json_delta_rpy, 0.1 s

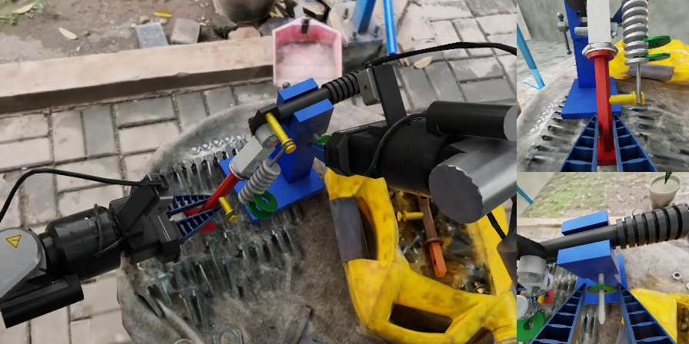R 545 -131 155, 52 50 -69, 47 -85 -26, 39. L 483 27 64, 50 -85 -19, -86 -51 0, 16. Camera 94 1 849, 50 -5 -87, 3 -100 7

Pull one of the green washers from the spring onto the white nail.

{"right": {"rotation": {"roll": 0.3, "pitch": 0.0, "yaw": -0.1}, "grip": 0.48}, "left": {"grip": 0.00}}
